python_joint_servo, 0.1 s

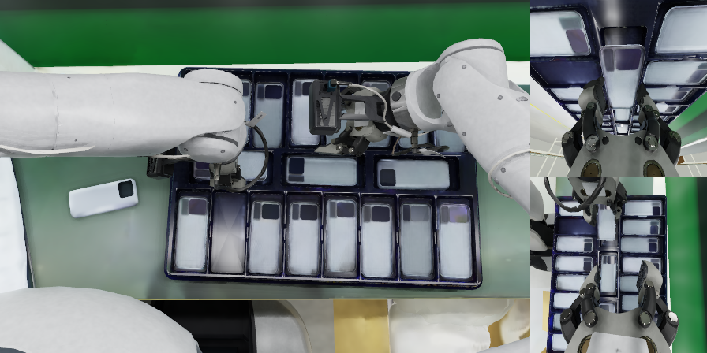R joints 19 -18 -37 -92 -50 -57 -10, 372 -264 170, 0 71 -70, 100 -1 0, 67. L joints -16 -112 43 -67 161 14 49, 335 -114 87, -2 0 -100, 100 -4 -2, 52. Camera 151 -196 900, 19 3 -98, 0 -100 -3
right.servo_j([0.328, -0.314, -0.647, -1.600, -0.870, -0.999, -0.179])
right.gripper.move(0.067)
left.servo_j([-0.286, -1.946, 0.745, -1.169, 2.818, 0.245, 0.862])
left.gripper.move(0.052)

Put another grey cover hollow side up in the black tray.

right.servo_j([0.338, -0.321, -0.660, -1.589, -0.891, -1.000, -0.205])
right.gripper.move(0.068)
left.servo_j([-0.287, -1.948, 0.745, -1.165, 2.819, 0.247, 0.861])
left.gripper.move(0.042)
